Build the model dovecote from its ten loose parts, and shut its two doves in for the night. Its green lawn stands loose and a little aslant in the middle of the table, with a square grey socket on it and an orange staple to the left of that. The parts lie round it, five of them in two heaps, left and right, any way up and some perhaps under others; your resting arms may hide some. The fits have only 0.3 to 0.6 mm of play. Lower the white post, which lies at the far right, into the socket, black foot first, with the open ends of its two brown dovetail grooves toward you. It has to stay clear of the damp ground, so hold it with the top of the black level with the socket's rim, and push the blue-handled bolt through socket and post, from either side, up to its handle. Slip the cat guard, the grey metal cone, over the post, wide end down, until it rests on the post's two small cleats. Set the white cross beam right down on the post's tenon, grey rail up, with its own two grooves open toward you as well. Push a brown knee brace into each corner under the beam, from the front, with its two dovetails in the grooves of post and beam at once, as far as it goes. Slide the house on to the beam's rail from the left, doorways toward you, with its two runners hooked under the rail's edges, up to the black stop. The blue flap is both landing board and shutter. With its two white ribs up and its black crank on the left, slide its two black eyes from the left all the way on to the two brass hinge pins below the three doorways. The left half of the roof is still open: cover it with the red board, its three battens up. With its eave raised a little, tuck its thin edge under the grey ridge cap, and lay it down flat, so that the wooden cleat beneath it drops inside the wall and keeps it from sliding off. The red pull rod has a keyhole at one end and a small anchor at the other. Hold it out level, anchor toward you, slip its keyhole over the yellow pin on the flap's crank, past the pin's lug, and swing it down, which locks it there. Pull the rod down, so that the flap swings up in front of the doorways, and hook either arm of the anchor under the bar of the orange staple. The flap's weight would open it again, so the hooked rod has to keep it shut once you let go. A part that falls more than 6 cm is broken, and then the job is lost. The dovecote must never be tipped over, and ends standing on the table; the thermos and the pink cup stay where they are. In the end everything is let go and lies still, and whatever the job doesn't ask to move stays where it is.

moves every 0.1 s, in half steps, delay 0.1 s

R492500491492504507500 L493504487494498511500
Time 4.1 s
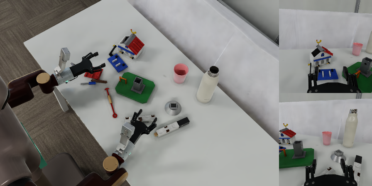C561 R504784385555501584584496445066e413769272 L452776450586503550550496414066e326767375

R485502483487508513500 L487510474488496518500
R476496479485510516500 L484506462485498522500
R473498476482510519500e485490468 L483508461485498526500
R469496475481510521500e490492467 L481506457483496528500
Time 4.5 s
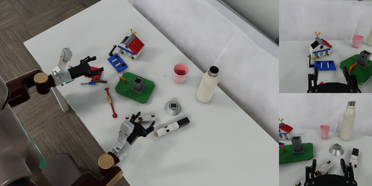C561 R501785380560518578580500439066e409768270 L448780444583524551553496415066e324766371

R467498474478510521500 L479508453482494529500
R466494475479510524500 L480506451482496529500
R467492474480512522500 L482504455483496528500
R471492475481512521500e493500505 L482504455483494528500
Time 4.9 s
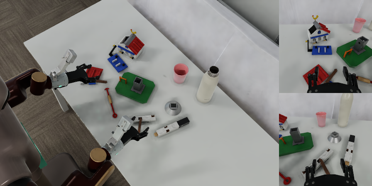C561 R495785374561541568574501433066e406767268 L443783434572549549557498418066e326766367

R470496476481510521500e502502507 L483504454482494529500
R472492478481510518500 L485504458482496526500e545512492
R474490482482510519500 L489500466485498522500e541510497
R483490492490506513500 L493498479493498512500
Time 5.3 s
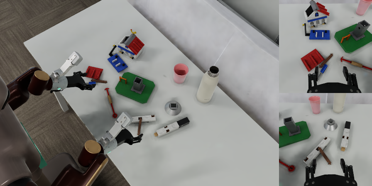C561 R488786368558561555568501427066e404768271 L439786426558569544560500420066e333768365

R491490493493506509500e510504516 L496498482493498509500
R487498487488508511500e510504516 L492504481492498514500
R489492491491504508500 L491502485496500515500e498506577
R490492497495502506500 L494500488497500510500e503502548
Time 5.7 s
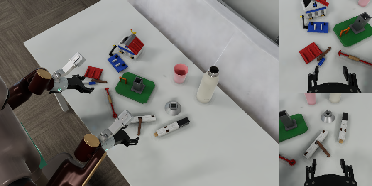C561 R486786365555569548565501424066e405769276 L437786422552575540562500421066e335769371

R492496494495504506500
R491496493494506508500
R489496494493504509500e581510472
R495494491491502505500e573506479 Le493498525
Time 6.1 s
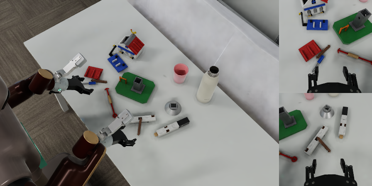C561 R483786364552574543562502421066e409769276 L437786421550576540562501421066e335770376

R499494494494500501500e539502493 Le491498524
R503494500
hold
hold
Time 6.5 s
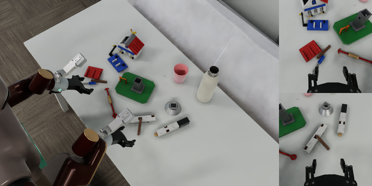C561 R483786363552575541562501421066e415770274 L437786421550576540562501421066e334769378

hold
hold
hold
hold
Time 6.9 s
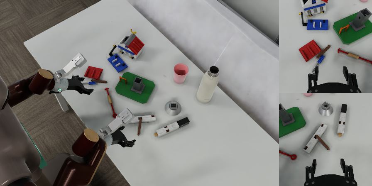C561 R483786363552575541562501421066e415770274 L437786421550577540562501421066e334769378

hold
hold
L480502515499510504460
L462502529497518510460
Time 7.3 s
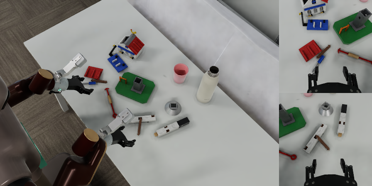C561 R483785363552575541562501421066e415770274 L436787421551578537559500419054e331768383

L447494545497518513466
L446486549499522514485
L452474544499526514494e441414642
L462466539499528514500e451394640
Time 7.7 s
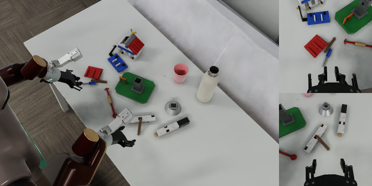C561 R483785363552575541562501421066e415770274 L426785428548585524543501410020e322756405

L474454530499528517500
L484448520498526519500
L502458517499526514500
L509472515500526513500e518384583
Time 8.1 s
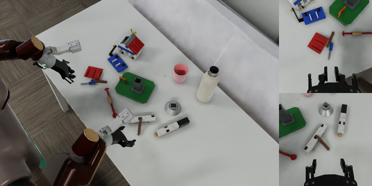C561 R483785363552575541562501421066e415770274 L423777431541590512524502403020e319736428

L515506510498520512500e525422555
L521532512500514510500
L523552503498510506500
L522550502
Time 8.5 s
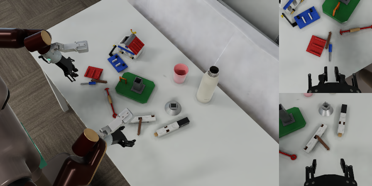C561 R483785363552575541562501421066e415770274 L427782433536593507512503401020e323725437

L517548495498502503500
L509534495e515498507
L510526497499504502500e511486512
L508522503
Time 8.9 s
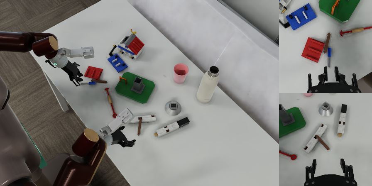C561 R483785363552575541562501421066e415770274 L429789432535593505510502401020e327728438

L507520501
L508516496
L507516498e510484510
L505516497e510478513
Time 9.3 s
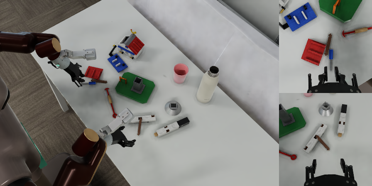C561 R483785363552575541562501421066e415770274 L431793432535593504510501400020e328727438

L503514502500502503500
L504514501
L504508498
L502502497e503488505
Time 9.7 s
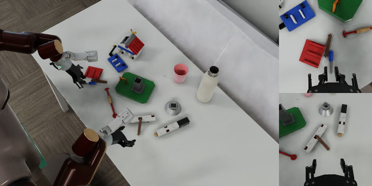C561 R483785363552575541562501421066e415770274 L431795433534594505509502400020e330725440

L502500497e502486507
hold
hold
hold
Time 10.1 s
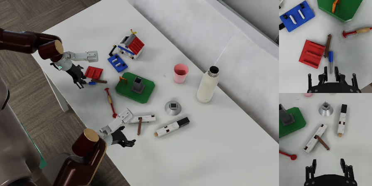C561 R483785363552575541562501421066e415770274 L432795433534594505509501400020e330724440

hold
hold
L501514498499500502500
L506522499499502504500
L507524498
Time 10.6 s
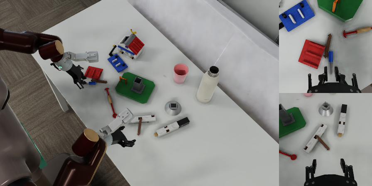C561 R483785363552575541562501421066e415770274 L432798433533594504509501400020e332724441

L505516497499500504500
L504514498e515486510
L506512499e511480512
L503512505
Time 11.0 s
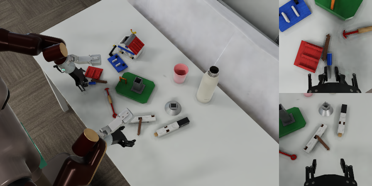C561 R483785363552575541562501421066e415770274 L433801432531595503509500400020e334725441

L503512502
L504510498500500500495
L504508498500500500495
L501506498500502500492e507484508
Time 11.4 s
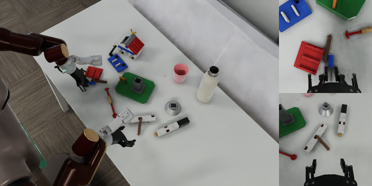C561 R483785363552575541562501421066e415770274 L433803433531595504509501400016e335724442

L501504498500502500494e505480509
L498502503500500500486
L499500502500500500489
L499500502500500500495
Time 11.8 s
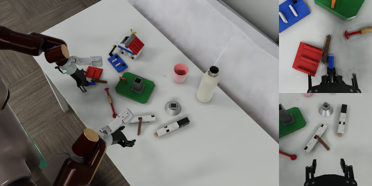C561 R483785363552575541562501421066e415770274 L434803432531595503508501400006e336722443

L500500500500500500495
L500500500500500500495
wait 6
L500492500
L500484500
L502472501
L500466503
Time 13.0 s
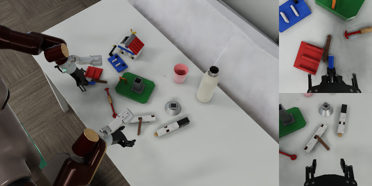C561 R483785363552575541562501421066e415770274 L433801432531595503508500400006e335720443

L497460513500504497495
L493456522501508496495e479460507
L485452544501514493495e465450503
L478452559500518490495
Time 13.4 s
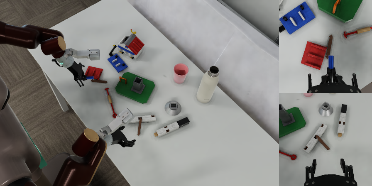C561 R483785363552575541562501421066e415770274 L432792436534594500501499400005e331715443

L471466569499518492495
L472480567499518492495
L477488555499514494495
L477500555499514494495
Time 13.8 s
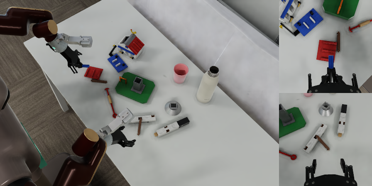C561 R483785363552575541562501421066e415770274 L426787449539592494488499401005e324708442

L476510560499518492495
L472514557499514494495
L476524553499512494495
L479530552501514493495
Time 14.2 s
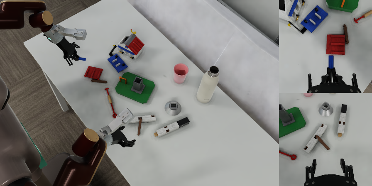C561 R483785363552575541562501421066e415770274 L422789460544589489475500403005e322707441

L474534549499514494495
L486520524498508499495
L489522520500504500495
L495524516500506497495
